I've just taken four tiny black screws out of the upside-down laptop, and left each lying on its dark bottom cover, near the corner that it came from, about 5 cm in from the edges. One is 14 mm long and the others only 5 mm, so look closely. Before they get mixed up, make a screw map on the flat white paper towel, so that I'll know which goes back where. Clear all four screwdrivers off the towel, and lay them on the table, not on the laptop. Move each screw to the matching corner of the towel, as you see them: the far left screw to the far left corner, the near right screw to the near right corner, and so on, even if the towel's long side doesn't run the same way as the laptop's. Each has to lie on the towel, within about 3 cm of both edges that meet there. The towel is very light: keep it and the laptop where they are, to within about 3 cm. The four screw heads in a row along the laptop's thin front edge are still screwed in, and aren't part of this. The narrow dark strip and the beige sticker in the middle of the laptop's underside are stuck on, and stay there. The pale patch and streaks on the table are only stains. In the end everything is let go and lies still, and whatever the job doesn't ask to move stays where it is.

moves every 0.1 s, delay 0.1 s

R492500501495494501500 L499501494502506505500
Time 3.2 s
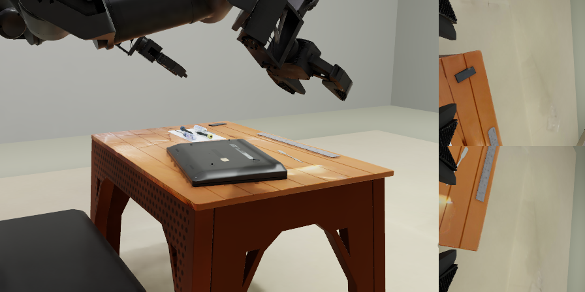C512 R555529499555559560572504430082e441486438 L478531639578560516523497403083e368487573

R484501502490488501500 L498502488505513509500
R482499502487485501500 L499500486506515510500
R480501503487485501500e519486470 L499502485506515511500
R481500504488485501500 L499502485506516511500e496486535
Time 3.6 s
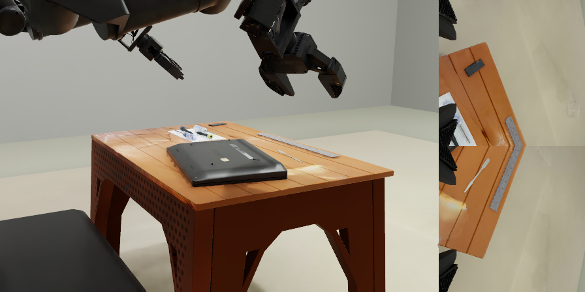C512 R548529499542569558583495445082e447482430 L477532634570571506503505400083e365483584

R479501504488485502500 L499501485506516511500
R480500504488485501500 L499502485506515511500
R481499504488484501500 L499502485506515510500
R480500504487485501500 L499502485506516510500
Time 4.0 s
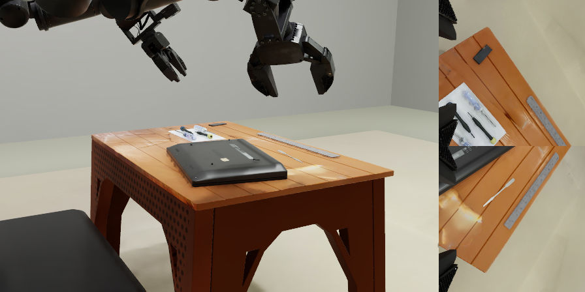C512 R541530500530579554592490463082e455476421 L476533628560580498483511402083e365478595

R481500503487485501500 L498501486506516511500
R480500505488484501500 L498501486507515511500
R482500503488485501500 L499502487507515511500
R480500504488485501500 L499502485506516511500
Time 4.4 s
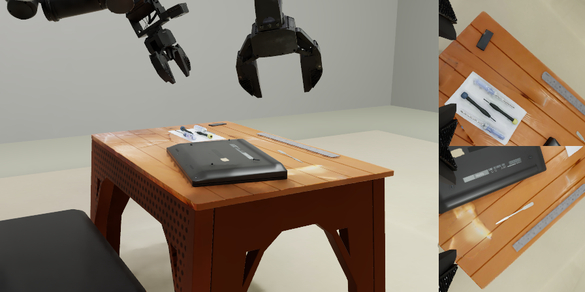C512 R532530501517589542599487489082e468468417 L475534621544590493457514411083e370471607

R481500503488485501500 L499502487506515511500
R481500503488485502500 L498502487506515511500
R481500503487485501500 L498502487506515510500
R481500503487484501500 L498501488506515510500
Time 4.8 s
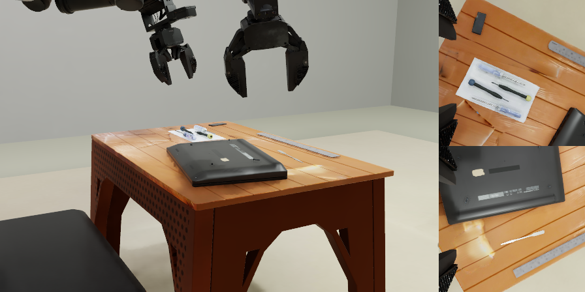C512 R525530501508596527599488513082e479461418 L474535615527596492437511424083e379465615

R480500503488484501500 L498502488506515511500
R490500501493491500500 L501501494504509506500
R490500502494492501500 L501500494504508505500
R490500500492491501500 L499501492504510507500
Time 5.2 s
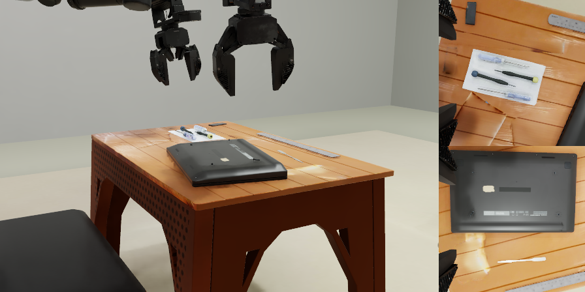C512 R519530502503599517595492529082e486457421 L474536612516599494425508434083e385462618

R490500501492491500500 L500501490504510506500
R494501501496495500500 L501500496502505503500
R494501501497496501500 L500501496502504503500
R494500500496495501500 L500501496502505504500
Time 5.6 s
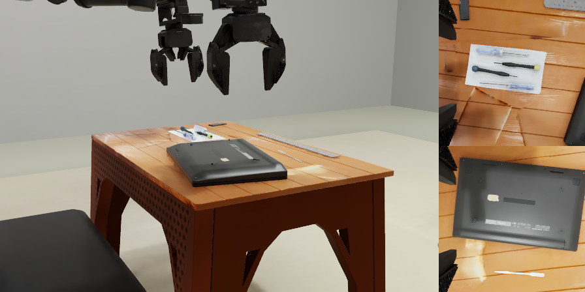C512 R515530502502600508592495539082e490455424 L473536609508600497418505442083e390461619

R494500501495494500500 L500501493502507504500
R493501501495494500500 L500500495502506504500
R492501501495494501500 L500501494502506504500
R496501500497496500500 L501500497502504502500
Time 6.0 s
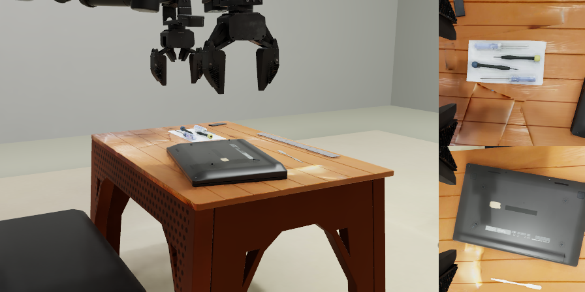C512 R512530502500600502589499546082e493455427 L473536607501600499414501449083e394460619

hold
hold
hold
hold
L506509502500500500460
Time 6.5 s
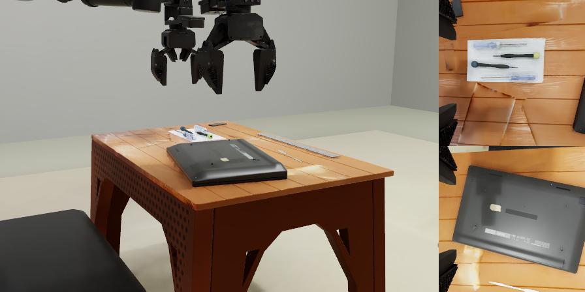C512 R512530502500600500588500548082e493454428 L473536607500600500413500451083e395460618

L512519505500500500460
L516525507500499500460
L517528508500499501460
L510517504499500501474
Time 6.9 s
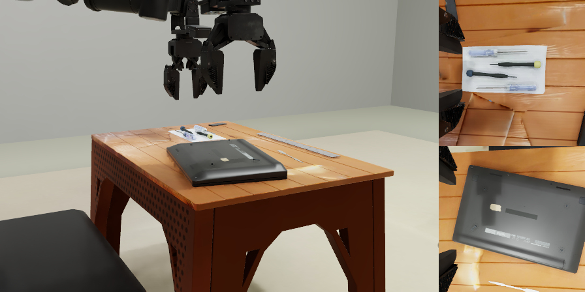C512 R512530502501600500588499548082e493454428 L478544609500600501413501451044e399462616

L509514504499500500485
L512516506500499499493
L511517504
L507509502
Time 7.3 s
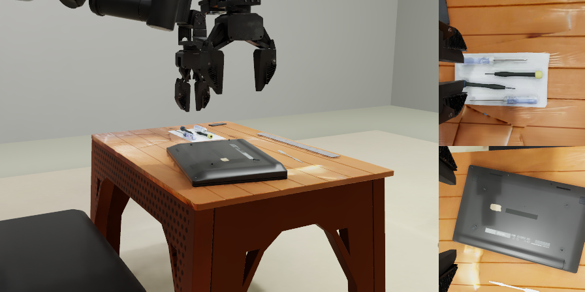C512 R512530502501600500588499548082e493454428 L483552612500600501413501451025e403464612

L505508502
L506509502
L505509501
L504507501
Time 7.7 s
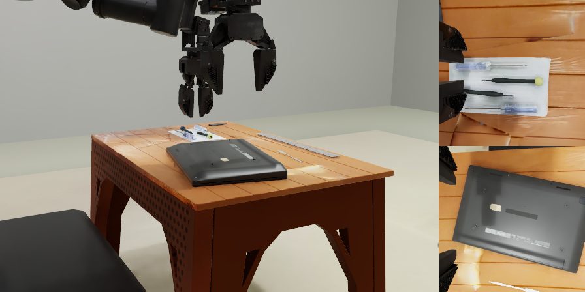C512 R512530502501600500588499548082e493454428 L485555612500600501413500451024e406465611

L503506502
L503506501
L504506501
L504506501
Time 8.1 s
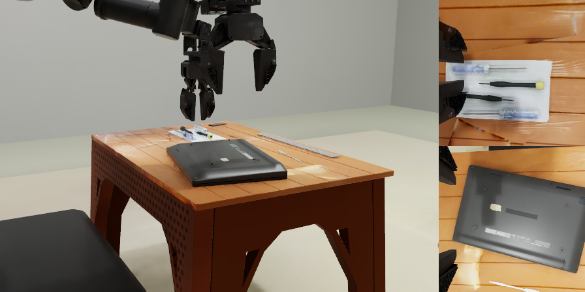C512 R512530502501600500588499548082e493454428 L486558613500600501413500451024e407466609

L503503501
hold
hold
hold
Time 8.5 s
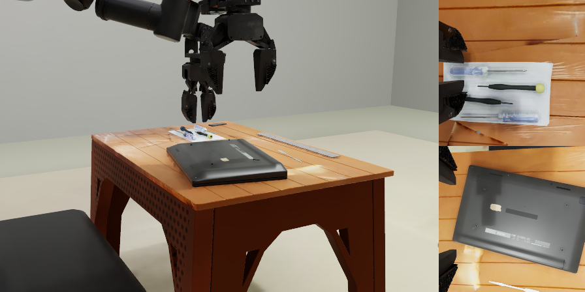C512 R512530502501600500588499548082e493454428 L486559613500600500413500451024e408466609

hold
L500503500
L500506500500499500500
L499507500
L498507499
L498508500
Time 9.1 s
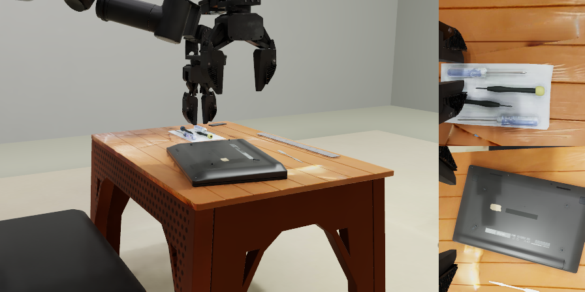C512 R512530502501600500588499548082e493454428 L487561614501600501413501450024e409467608

L499507499
L499506499
L499506499
L498506499
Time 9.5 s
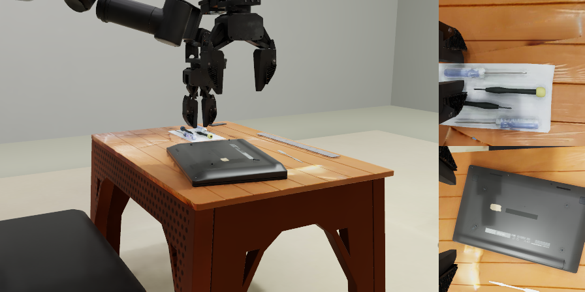C512 R512530502501600500588499548082e493454428 L487563614501600501413501450024e410467607

L498506499
L498505499
L499504499
L499504499
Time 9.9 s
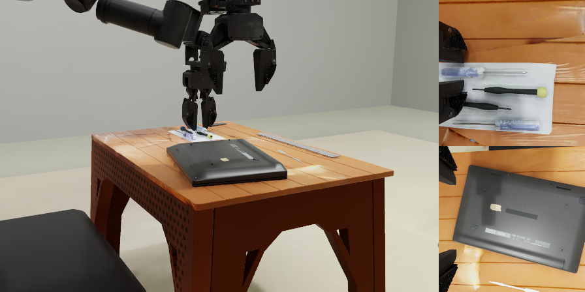C512 R512530502501600500588499548082e493454428 L487565614500600501414501450024e410467606

L499504499
L499504499
L499504499
L500500500
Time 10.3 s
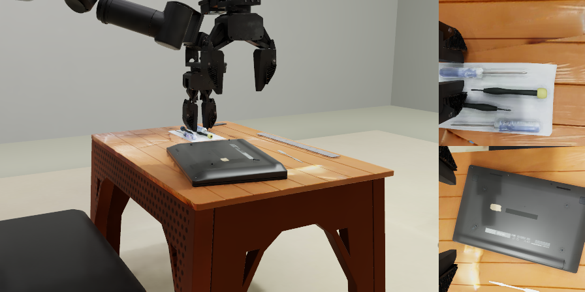C512 R512530502501600500588499548082e493454428 L487566614500600500414501450024e410468606

hold
hold
hold
L500499500500500500494
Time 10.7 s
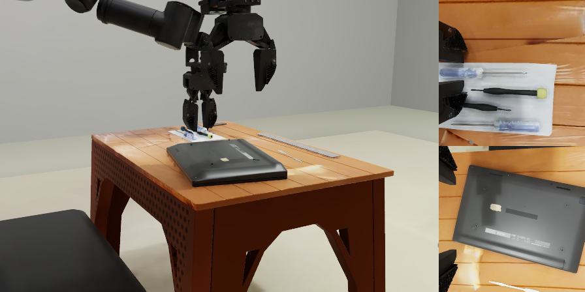C512 R512530502501600500588499548082e493454428 L487566614500600500414501450025e410468606

L500497500500500500494
L499497500500500500484
L499499502500500500486
L499500502500500500491
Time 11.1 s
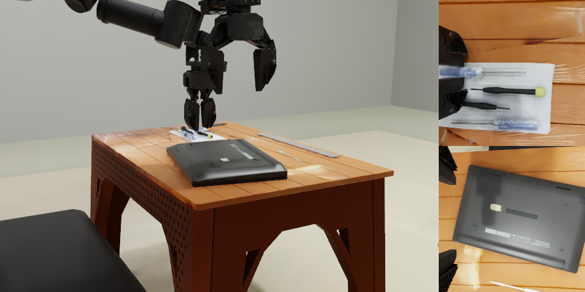C512 R512530502501600500588499548082e493454428 L487565613501600500413501450014e410467606

L499500501500499500494
L499500501500499500494
L499500501500500500494
L499495501
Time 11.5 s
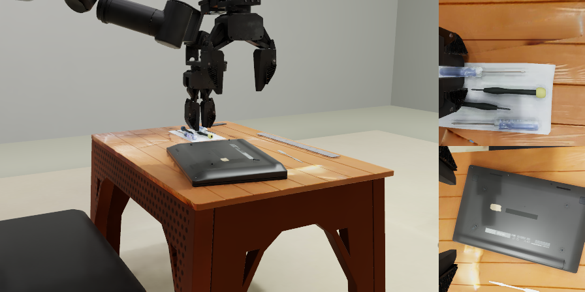C512 R512530502501600500588499548082e493454428 L487565614501600500414501450014e410467606

L499489500
L500481501
L501476501
L503484502
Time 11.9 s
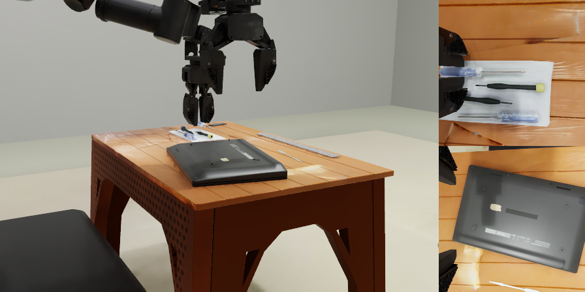C512 R512530502501600500588499548082e493454428 L486560613500600500413500450014e408466608

L503494501
hold
hold
L510500502
L520500503
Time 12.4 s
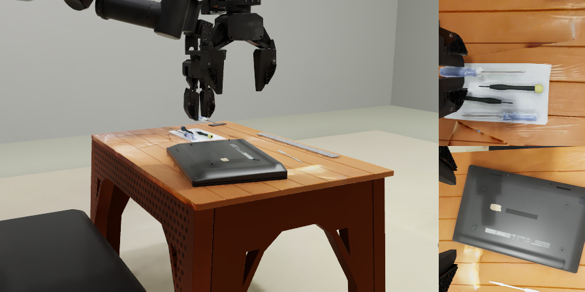C512 R512530502501600500588499548082e493454428 L487557614500600500413500450014e409465609

L525502502
L523505502501500500490
L518506502
L511503500
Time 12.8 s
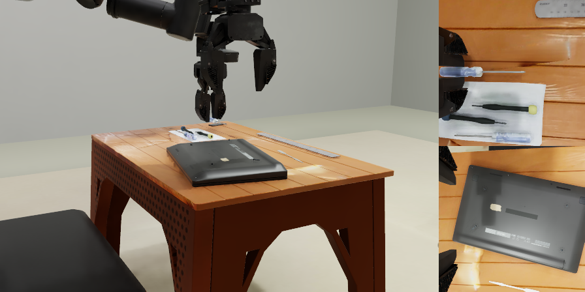C512 R512530502501600500588499548082e493454428 L496559615500600501414501450014e417465605

L506505500
L504508500
L504508499
L504507499
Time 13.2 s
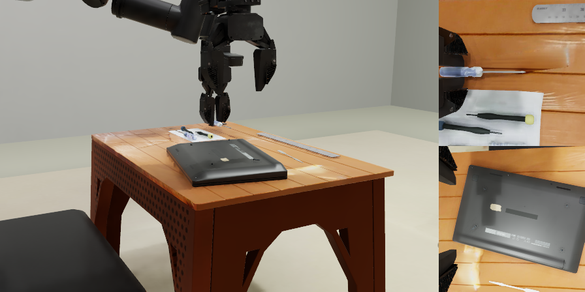C512 R512530502501600500588499548082e493454428 L498562616500600501414501450014e422464601

L503507499
L503507499
L503506500
L503504499
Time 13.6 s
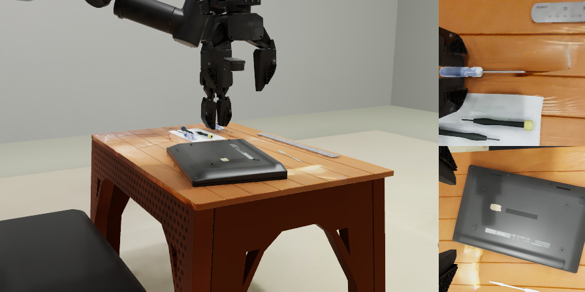C512 R512530502501600500588499548082e493454428 L499564616500600501414501450014e424464599

L502501499
hold
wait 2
L501500499500500500514
L501500499500500500510
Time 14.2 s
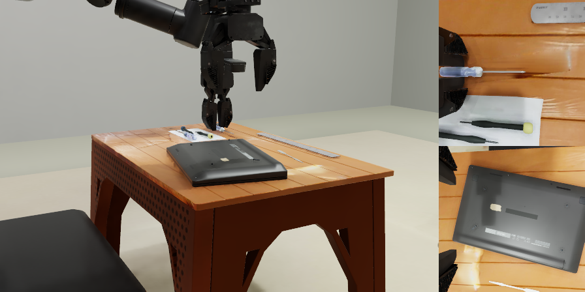C512 R512530502501600500588499548082e493454428 L500565616500600501414501450015e425464599

L500499500500500500508
L500498500
L498490498
L497482497
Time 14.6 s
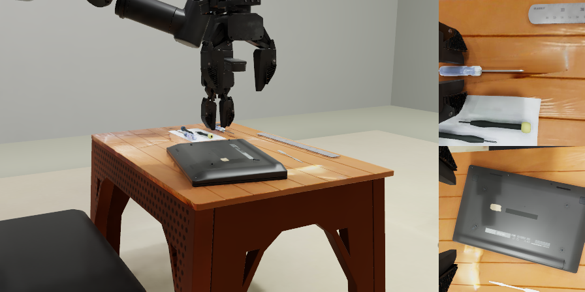C512 R512530502501600500588499548082e493454428 L500564615500600501414501450023e424464599

L494483488
L491487480
L489495473
L488499473500501501500
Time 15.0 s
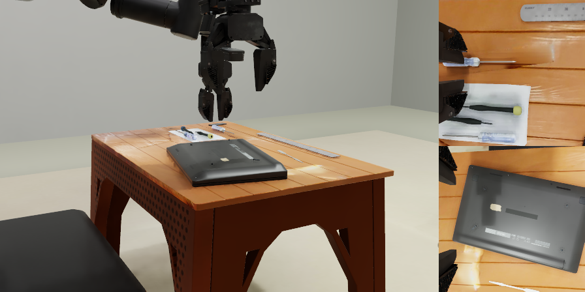C512 R512530502501600500588499548082e493454428 L498557608501600501414501449023e419465602

L491501483
L492502486
L492501486500501500500
L491502483
